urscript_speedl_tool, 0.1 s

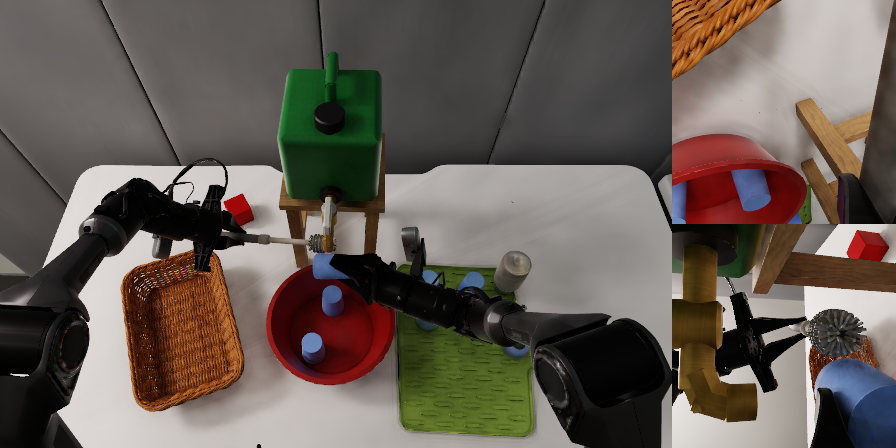R -6 705 364, -85 20 48, 21 98 -4, 38. L -192 732 441, 46 85 25, 13 -35 93, 14. Camera 896, -2 84 54, 100 2 0

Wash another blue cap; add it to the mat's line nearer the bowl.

speedl(in_tool([0.000, 0.000, 0.000, 0.00, 0.00, 0.00]), a=5) # right
rq_move(255) # right
speedl(in_tool([-0.132, -0.006, 0.031, 0.00, 0.00, 0.00]), a=5) # left
rq_move(255) # left
